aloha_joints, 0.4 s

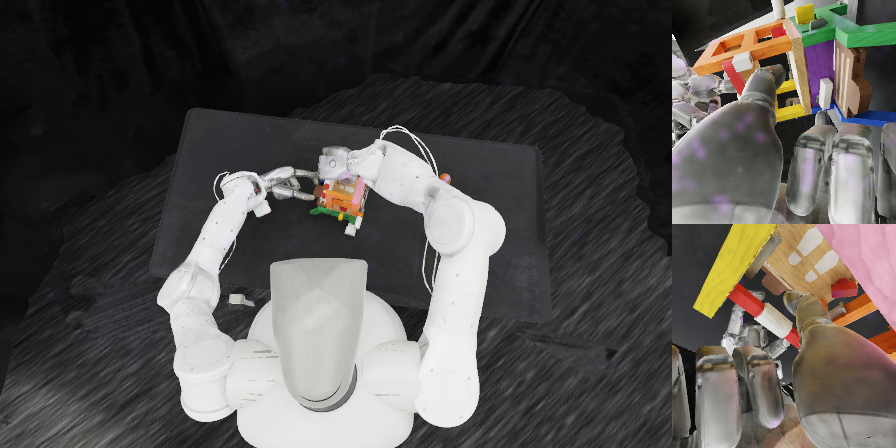R joints 112 -11 -54 71 -95 -27 21, 525 2 189, 29 7 -95, -28 -94 -16, 44, tips -49 -70 200, -47 -125 201, -24 -78 98, -3 -82 92, 18 -87 80. L joints 44 -30 41 59 -69 37 2, 508 61 115, -32 -89 -33, 86 -13 -49, 57, tips -51 61 200, -50 128 200, -25 75 101, -5 78 96, 15 80 86. Camera 42 -27 1288, 30 1 -96, 2 -100 -1
[0.761, -0.532, 0.721, 1.037, -1.206, 0.653, 0.036, 0.60, -0.051, 0.061, 0.200, -0.050, 0.128, 0.200, -0.025, 0.075, 0.101, -0.005, 0.078, 0.096, 0.015, 0.080, 0.086, 1.954, -0.186, -0.945, 1.247, -1.660, -0.478, 0.375, 0.47, -0.049, -0.070, 0.200, -0.047, -0.125, 0.201, -0.024, -0.078, 0.098, -0.003, -0.082, 0.092, 0.018, -0.087, 0.080]

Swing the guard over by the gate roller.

[0.761, -0.532, 0.721, 1.037, -1.206, 0.653, 0.036, 0.62, -0.051, 0.061, 0.200, -0.050, 0.128, 0.200, -0.025, 0.075, 0.101, -0.005, 0.078, 0.096, 0.015, 0.081, 0.086, 1.942, -0.180, -0.943, 1.239, -1.657, -0.481, 0.374, 0.28, -0.046, -0.076, 0.199, -0.044, -0.116, 0.199, -0.024, -0.078, 0.098, -0.003, -0.082, 0.092, 0.018, -0.087, 0.080]
